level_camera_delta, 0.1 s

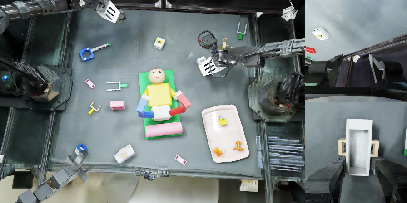R 244 887 401, -16 96 24, 87 2 49, 32. L -118 780 591, 54 75 37, -69 15 71, 54. Camera 909, 1 96 28, 100 -1 0

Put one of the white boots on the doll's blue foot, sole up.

R500500500500500500468 L527486494482511497498
